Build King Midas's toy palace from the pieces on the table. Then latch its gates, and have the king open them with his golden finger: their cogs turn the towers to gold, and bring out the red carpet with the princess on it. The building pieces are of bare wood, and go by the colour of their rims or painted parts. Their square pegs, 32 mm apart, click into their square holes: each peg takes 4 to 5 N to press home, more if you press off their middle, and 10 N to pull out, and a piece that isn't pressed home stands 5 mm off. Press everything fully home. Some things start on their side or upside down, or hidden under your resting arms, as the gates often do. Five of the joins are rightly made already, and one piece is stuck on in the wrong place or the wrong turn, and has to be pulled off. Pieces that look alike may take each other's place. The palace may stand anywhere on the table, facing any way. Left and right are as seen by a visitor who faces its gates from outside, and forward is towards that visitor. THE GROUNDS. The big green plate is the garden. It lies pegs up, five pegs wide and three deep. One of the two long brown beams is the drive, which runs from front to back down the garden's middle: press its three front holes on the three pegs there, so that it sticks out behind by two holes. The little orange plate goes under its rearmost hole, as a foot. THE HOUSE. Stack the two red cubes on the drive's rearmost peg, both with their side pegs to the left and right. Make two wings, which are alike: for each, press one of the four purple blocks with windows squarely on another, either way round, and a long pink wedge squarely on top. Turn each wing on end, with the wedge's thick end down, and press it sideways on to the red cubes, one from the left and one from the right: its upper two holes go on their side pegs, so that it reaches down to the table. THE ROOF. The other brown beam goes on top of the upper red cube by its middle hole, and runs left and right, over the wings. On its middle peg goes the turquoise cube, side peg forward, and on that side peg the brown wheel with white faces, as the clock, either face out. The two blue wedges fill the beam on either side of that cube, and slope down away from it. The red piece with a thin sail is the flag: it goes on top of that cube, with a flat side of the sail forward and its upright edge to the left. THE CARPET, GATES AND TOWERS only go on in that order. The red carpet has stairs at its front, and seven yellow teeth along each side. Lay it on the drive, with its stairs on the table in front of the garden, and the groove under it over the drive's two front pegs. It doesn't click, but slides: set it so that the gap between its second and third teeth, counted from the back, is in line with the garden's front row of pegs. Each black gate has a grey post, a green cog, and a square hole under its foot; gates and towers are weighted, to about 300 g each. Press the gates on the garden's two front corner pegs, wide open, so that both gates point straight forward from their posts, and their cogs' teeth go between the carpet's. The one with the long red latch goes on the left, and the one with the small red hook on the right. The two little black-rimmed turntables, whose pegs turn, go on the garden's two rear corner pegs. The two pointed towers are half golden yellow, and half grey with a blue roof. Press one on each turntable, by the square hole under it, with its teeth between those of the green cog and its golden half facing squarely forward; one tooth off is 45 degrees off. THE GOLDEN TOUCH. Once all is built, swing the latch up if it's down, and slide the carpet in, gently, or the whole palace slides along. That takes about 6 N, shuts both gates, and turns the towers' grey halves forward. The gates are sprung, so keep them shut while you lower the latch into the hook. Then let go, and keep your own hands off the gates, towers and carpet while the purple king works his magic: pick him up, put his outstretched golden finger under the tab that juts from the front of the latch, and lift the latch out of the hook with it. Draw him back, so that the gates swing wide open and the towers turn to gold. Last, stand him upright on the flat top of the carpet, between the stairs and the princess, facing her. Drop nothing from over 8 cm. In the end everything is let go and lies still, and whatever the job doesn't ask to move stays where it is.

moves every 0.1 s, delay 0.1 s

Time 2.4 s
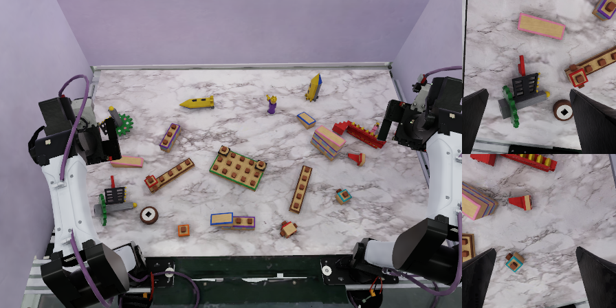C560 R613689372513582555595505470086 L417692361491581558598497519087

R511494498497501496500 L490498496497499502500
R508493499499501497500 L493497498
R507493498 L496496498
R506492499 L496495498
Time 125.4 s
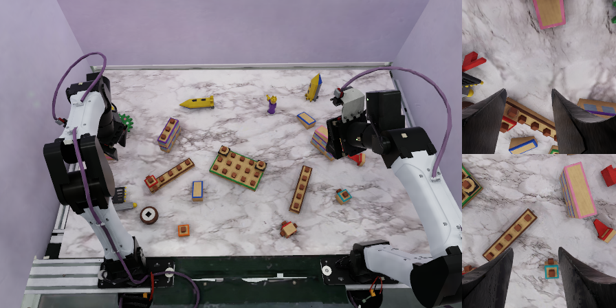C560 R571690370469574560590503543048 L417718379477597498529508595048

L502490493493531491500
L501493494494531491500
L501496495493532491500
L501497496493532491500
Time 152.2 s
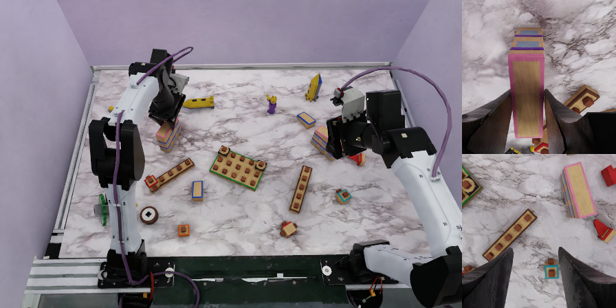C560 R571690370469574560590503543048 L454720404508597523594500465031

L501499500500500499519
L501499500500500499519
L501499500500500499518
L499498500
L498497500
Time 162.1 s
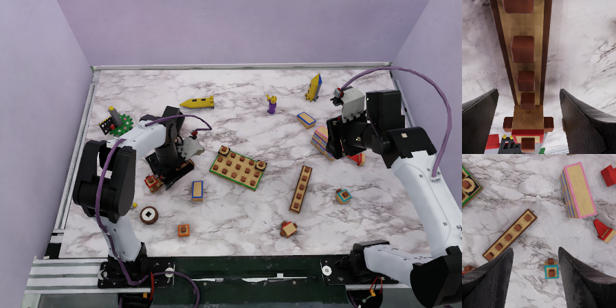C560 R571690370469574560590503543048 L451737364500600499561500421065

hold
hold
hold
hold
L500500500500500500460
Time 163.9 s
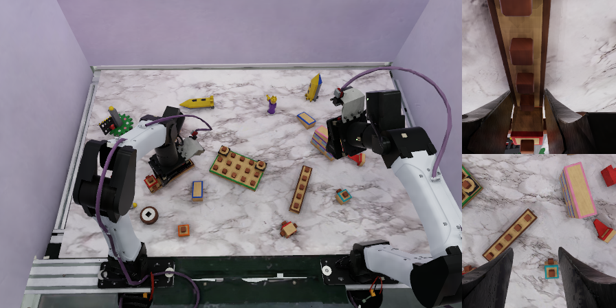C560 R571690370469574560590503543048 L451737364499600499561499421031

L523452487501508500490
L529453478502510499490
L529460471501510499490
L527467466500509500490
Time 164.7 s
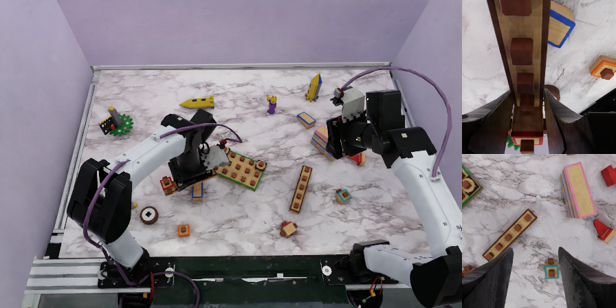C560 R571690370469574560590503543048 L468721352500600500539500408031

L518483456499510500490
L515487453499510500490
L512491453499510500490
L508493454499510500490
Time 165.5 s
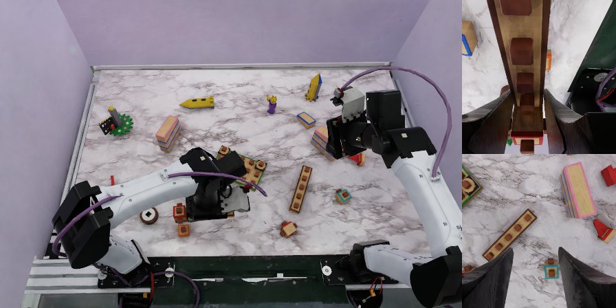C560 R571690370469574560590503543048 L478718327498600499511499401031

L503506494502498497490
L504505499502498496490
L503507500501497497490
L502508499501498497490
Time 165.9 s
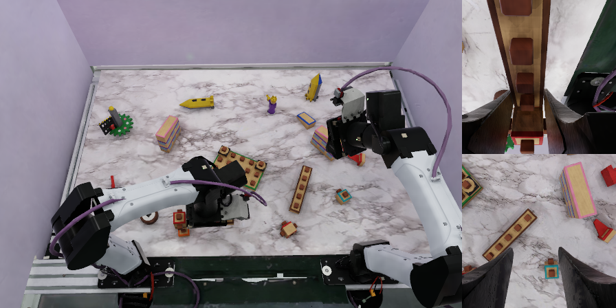C560 R571690370469574560590503543048 L478722325498600499509499400031

L502504500501498497490
L502505500501498497490
L502505500501498497490
L502506499501498498490
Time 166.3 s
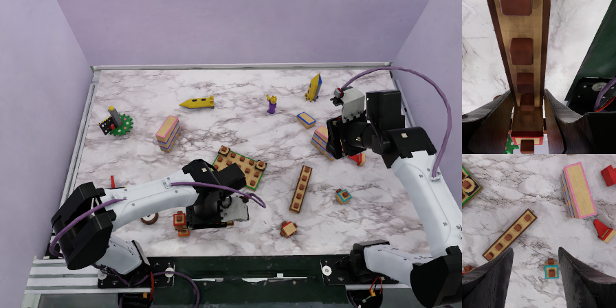C560 R571690370469574560590503543048 L478724325498600499509499400031

L501505499
L502502500501498498490
L502500500
L502499500
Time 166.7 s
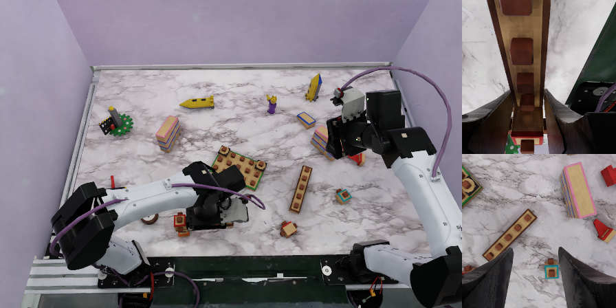C560 R571690370469574560590503543048 L478726325499600500509500400031

L501498499
L501498499
hold
L500498499
L500498499
hold
L501498499
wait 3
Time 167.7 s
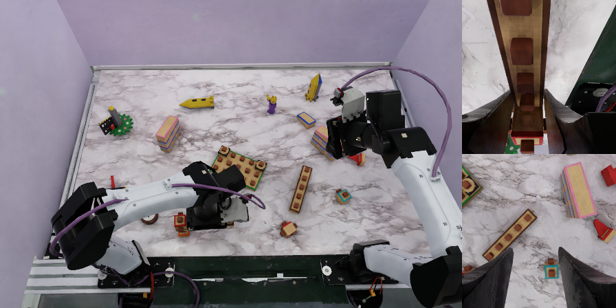C560 R571690370469574560590503543048 L478726325499600500510500400031

hold
hold
hold
hold
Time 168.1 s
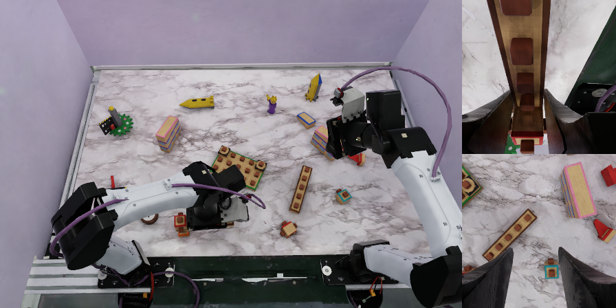C560 R571690370469574560590503543048 L478726325499600500511500401031

L500502499
L500505499500501499490
L500506499
L501507499
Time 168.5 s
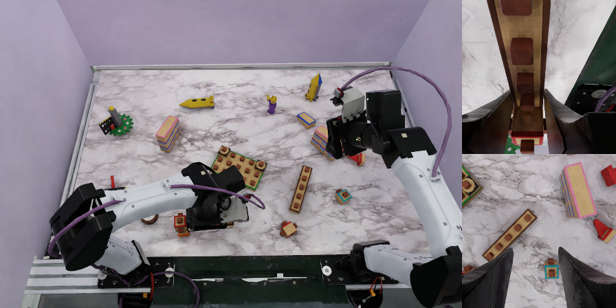C560 R571690370469574560590503543048 L478726325500600500511500401031

L502508499499502499490
L502507499
L502505499
L502503499
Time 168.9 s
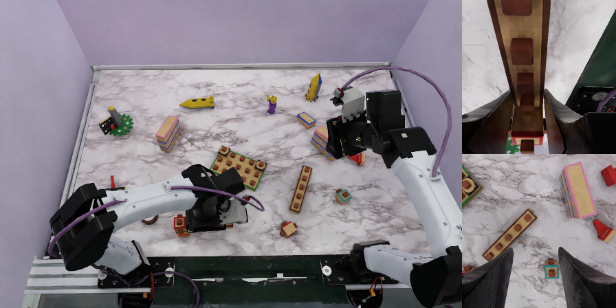C560 R571690370469574560590503543048 L478728324500600500511500401031

L501503499
L501503499
L501503499
L501503498
L500503498
L500503498
L500503498
L500503499
L501502499
L501502499
L501502499
L501502499
L501502499
L501502499
L500502499
L500502499
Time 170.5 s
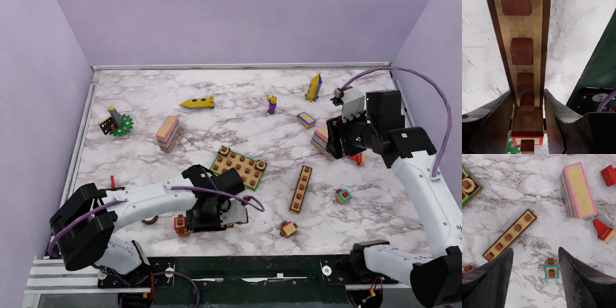C560 R571690370469574560590503543048 L478728324501600500510500401031

hold
hold
L500503500
L501504501
L501504501
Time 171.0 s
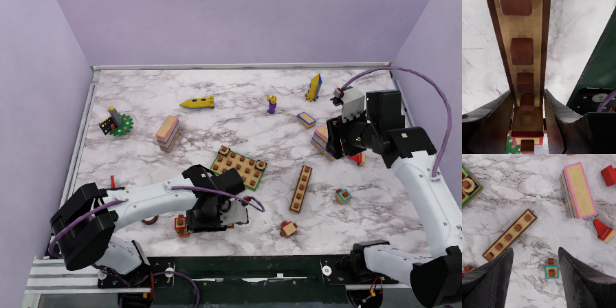C560 R571690370469574560590503543048 L479729324501600499510499400031

L500502501
hold
hold
hold
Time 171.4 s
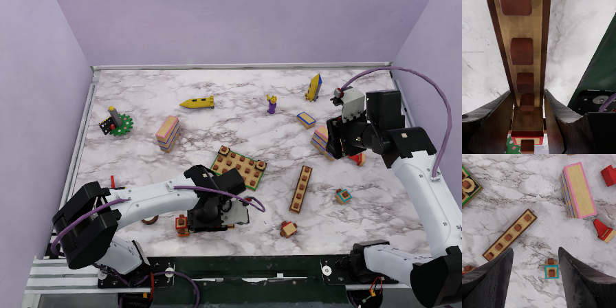C560 R571690370469574560590503543048 L479729324501600499509499400031

hold
L499502499
L500502499
L500503499
L500503500
L500503500
L500503500
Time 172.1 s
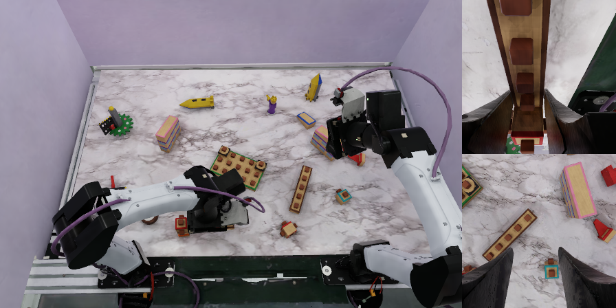C560 R571690370469574560590503543048 L479730324500600499509499400031

L500502500
L500502500
hold
hold
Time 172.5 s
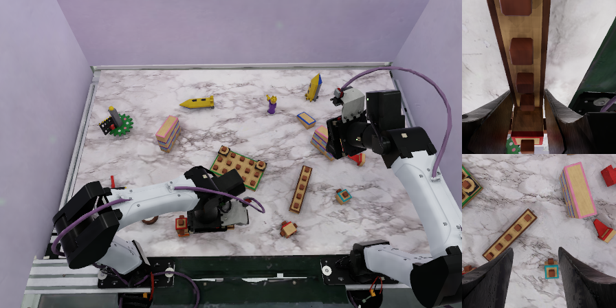C560 R571690370469574560590503543048 L479730324500600499509499400031

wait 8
L500502500
L500504500
L500506500
L500507500
L503508500500500499490
L507509500500500497490
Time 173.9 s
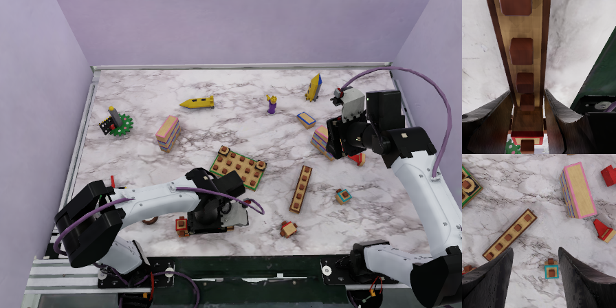C560 R571690370469574560590503543048 L479732324500600499509499400031

L508511499499500496490
L510513499498500495490
L512513499498500494490
L514514499498500494490
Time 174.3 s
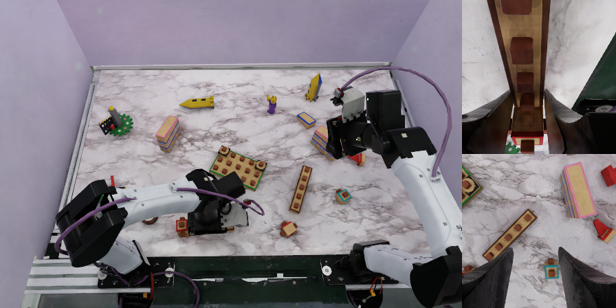C560 R571690370469574560590503543048 L479734324500600499509499400031

L514514498498501494490
L514514498498500494490
L513513499498500494490
L513513499498500494490
L510509499498500495490
L507506500499500497490
L504502500500500498490
L501498500500500500490
L500493501
L499489501
L501489501
L501490501
L503493502
L504496503
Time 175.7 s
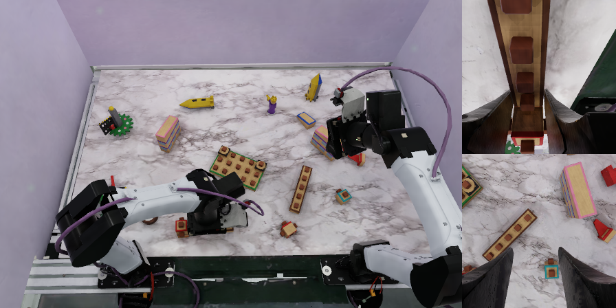C560 R571690370469574560590503543048 L478733324500600498509498400031

L504496502
L504496503
L504496503
L504496503
L504496503
L504496502
L504496503
L504496502
L504496503
L504496503
L504496503
L504496503
L504496503
L504496503
L504496503
L503496502
L501497501
L500498500
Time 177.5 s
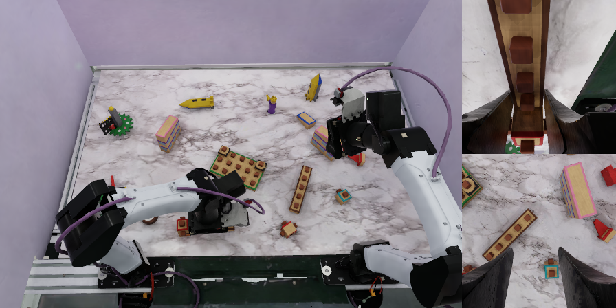C560 R571690370469574560590503543048 L479733324501600499509499400031

hold
L500489500
L501480501
L506464504500498501490
L508454505500497503490
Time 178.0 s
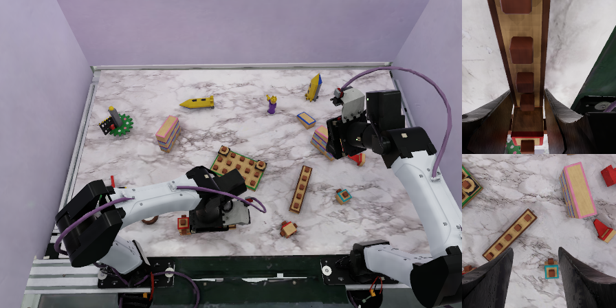C560 R571690370469574560590503543048 L481730325502600500509500400031

L516461509498493506490
L519474512496489510490
L513492509495488513490
L512508509495487514490
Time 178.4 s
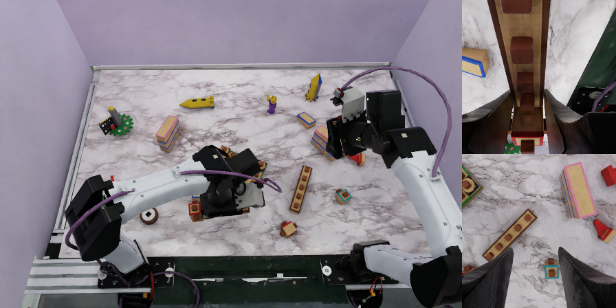C560 R571690370469574560590503543048 L490717331504600501513501401031

L513516510497486513490
L514518512498487512490
L510524510500489509490
L501525505501492507490
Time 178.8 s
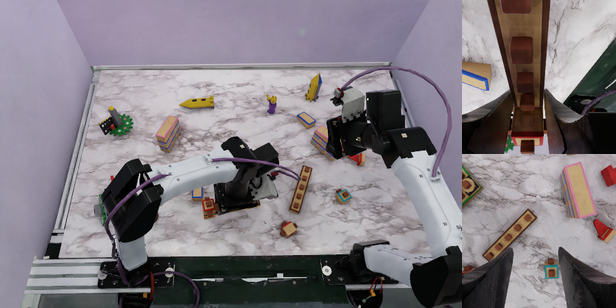C560 R571690370469574560590503543048 L498721335495600496523497403031

L498524503501494505490
L496520503502496505490
L493522501501497506490
L491522499501497506490
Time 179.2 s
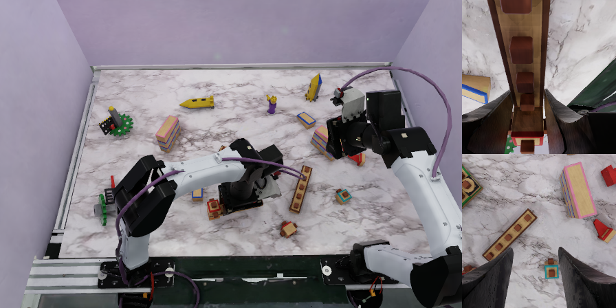C560 R571690370469574560590503543048 L500726336495600496527497404031

L490521499501497505490
L490520499501498505490
L491516500501498505490
L491516500501498505490
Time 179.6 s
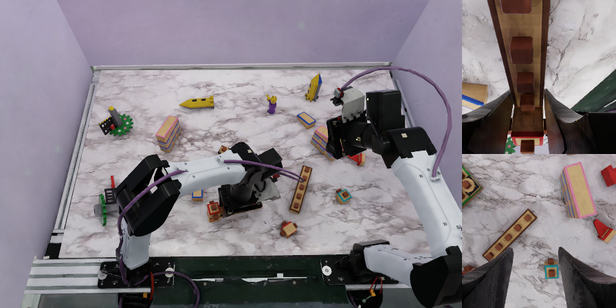C560 R571690370469574560590503543048 L500729336494600496528497404031

L491516500501498505490
L489518498500498505490
L489516498500498506490
L489514498500498506490
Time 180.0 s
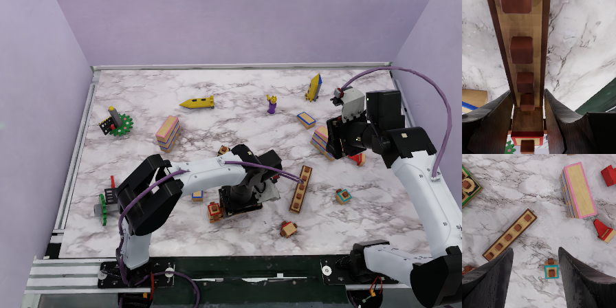C560 R571690370469574560590503543048 L500732336495600496528497404031

L490511499501498506490
L490509499501498505490
L489509499501498505490
L489508498500498506490
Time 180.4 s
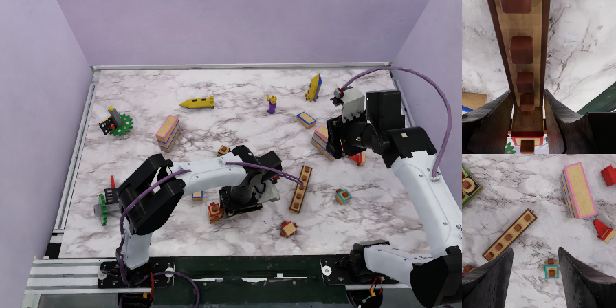C560 R571690370469574560590503543048 L500733336495600496528497404031

L489508498500498506490
L489507498500498506490
L489507498500498506490
L489507498500498506490
L489507498501498506490
L489507499501498506490
L489507498500499505490
L490506498500499505490
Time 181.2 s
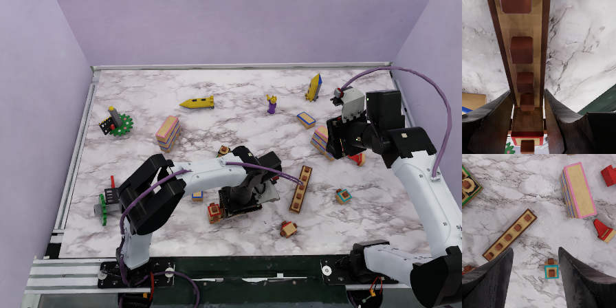C560 R571690370469574560590503543048 L500733336494600496528498404031

L490506498500499505490
L491506498500499504490
L491506498500499504490
L491506498500499504490
L492505498500499504490
L492505498500499504490
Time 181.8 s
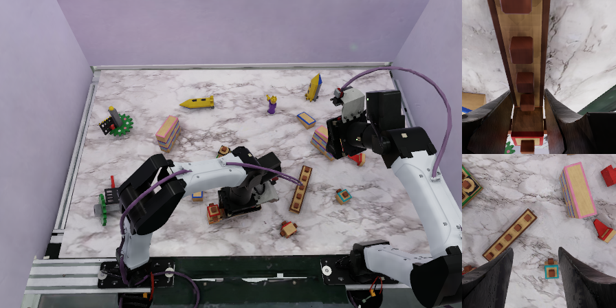C560 R571690370469574560590503543048 L499734336493600496528498404031

L493505498500499504490
L492505499500499504490
L492505499500499504490
L492505499500499504490
L493505498500499504490
L493505498500499504490
L493505498500499504490
L493504498500499503490
L493504499500499503490
L493503499500499503490
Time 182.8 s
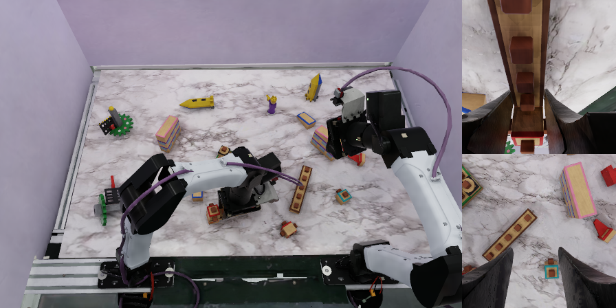C560 R571690370469574560590503543048 L499734336492600496528498404031

L494503499
L494503498
L494503498500499503535
L494503499500499503535
L494503499500499503533
L494503499
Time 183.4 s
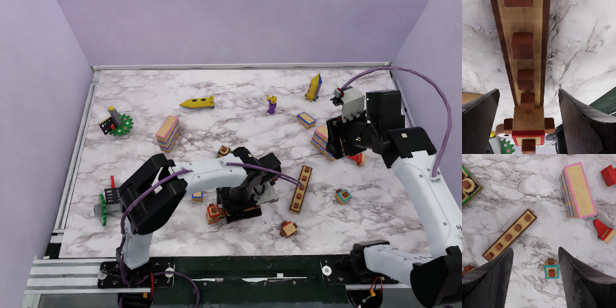C560 R571690370469574560590503543048 L499734336492600496528499404064

L495503498
L495503498
L495503498
L497495499
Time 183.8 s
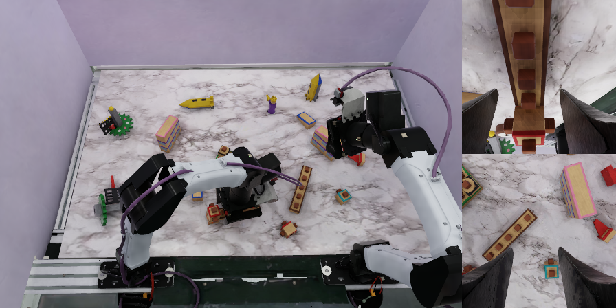C560 R571690370469574560590503543048 L499734336492600497529499404065

L499487501
L501477502
L505468504
L505463503
L501460501
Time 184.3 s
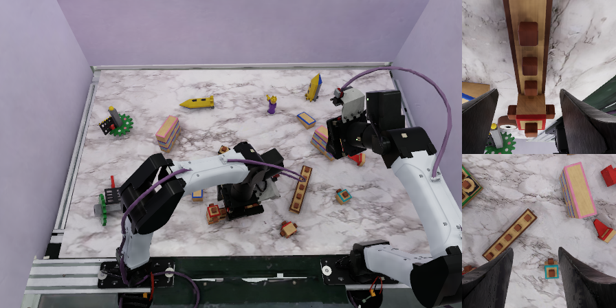C560 R571690370469574560590503543048 L500729337491600497529499404065

L496456500500499501500
L494451501500498501500
L492455501
L485457509503493496500
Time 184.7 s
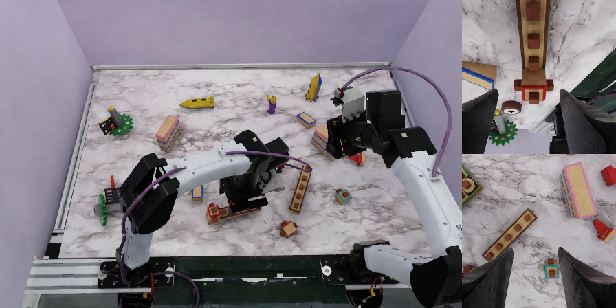C560 R571690370469574560590503543048 L501718338491600497529499404065

L477461517505488493500
L476467519506487492500
R489503499499493498517 L474469524508484489500
R478507499497486496517 L474474525510483488500
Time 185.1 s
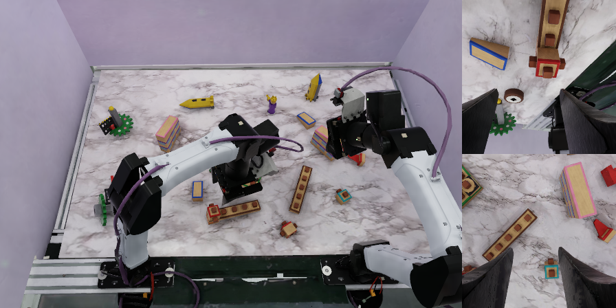C560 R571690370469574560590503543050 L497709343496600500539501408065

R467510498496480494512 L471479528511481487500
R460511497496476493500 L470481532513480486500
R459508494497474493500 L471483532515480485500
R461506492497474493500 L473484532516481485500
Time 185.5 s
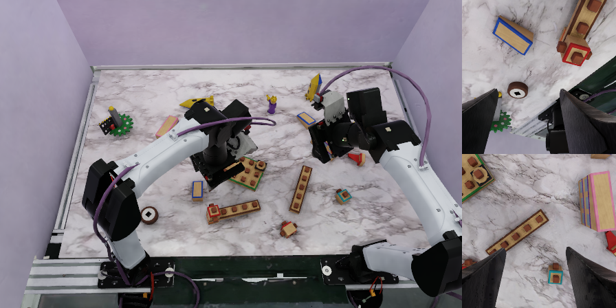C560 R562694370463579550581501558064 L486704350504600508556504417065

R461506490497473493500 L471484532517481485500
R460507488497473493500 L471483532518480486500
R460509485497473493500 L470483531519480486500
R460510483497473494500 L470483529520481487500
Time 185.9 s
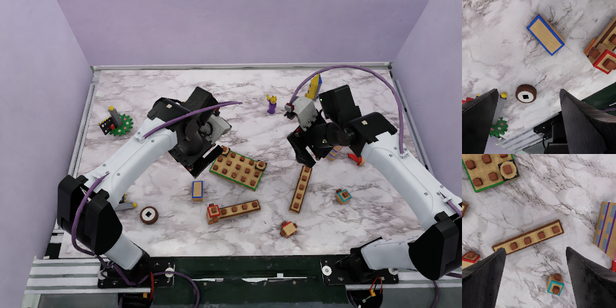C560 R550697368458583538564497577064 L474701358510597522572508431065

R461510481497473494500 L468482528521481487500
R461510479497472494500 L467480528522481488500
R462510477497472494500 L465479526522481489500
R462510475497472494500 L465479525523481489500
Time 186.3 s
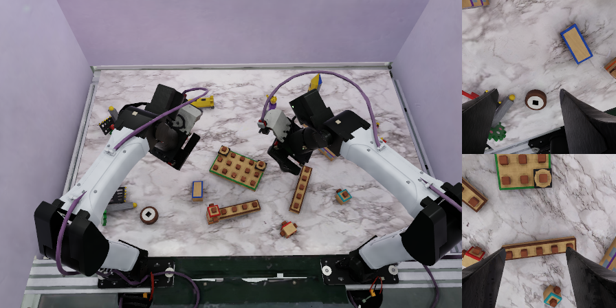C560 R538701363456586524542496591064 L462698363512592539586510450065

R464512473497472494500 L467479522522483491500
R464512471496472494500 L469480520521484492500
R465514469496472494500 L476480518520487493500
R466515468496473494500 L480482516518489494500
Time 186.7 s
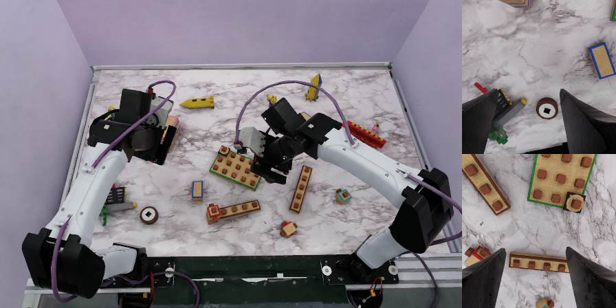C560 R527706356457590510516496599064 L449695366507584554594512469065

R477511475497480496500 L490484514514494495500
R480513475497481496500 L497486514511497496500
R479515474497480496500 L502488513509499496500
R481514476497482496500 L502490511508500497500
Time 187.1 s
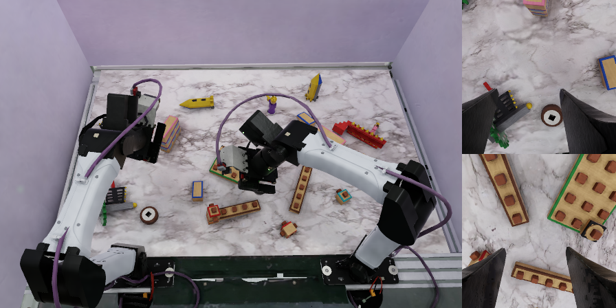C560 R519711349460592500495498600064 L445694367504580560597512477065

R481519475497483497500 L502490510508500497500
R486519480498486498500 L502490510507500497500
R487518483498488499500 L502490509507500497500
R490517485498490499500 L502490509507500497500
